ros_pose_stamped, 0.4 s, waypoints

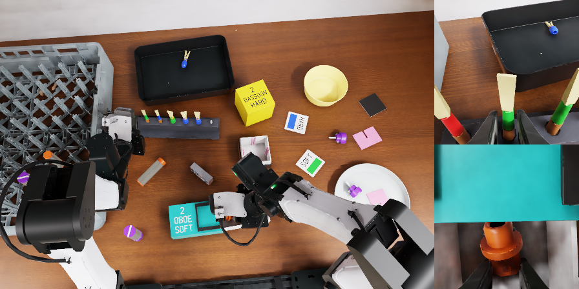R 181 -38 19, -1 40 -92, 100 3 0, 21. L 440 210 59, 92 -20 -34, -21 -98 0, 15. Camera 21 11 915, 36 -2 -93, -8 -100 -1
right_pose: {position: {x: 0.1807, y: -0.0383, z: 0.0186}, orientation: {x: -0.680, y: -0.704, z: -0.143, w: 0.146}}
right_gripper: {position: 0.0207}
left_pose: {position: {x: 0.4399, y: 0.2099, z: 0.0594}, orientation: {x: 0.814, y: -0.087, z: 0.571, w: 0.060}}
left_gripper: {position: 0.0154}

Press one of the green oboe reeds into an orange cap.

right_pose: {position: {x: 0.1808, y: -0.0384, z: 0.0186}, orientation: {x: -0.680, y: -0.704, z: -0.144, w: 0.146}}
right_gripper: {position: 0.0152}
left_pose: {position: {x: 0.4399, y: 0.2099, z: 0.0595}, orientation: {x: 0.814, y: -0.086, z: 0.571, w: 0.060}}
left_gripper: {position: 0.0000}
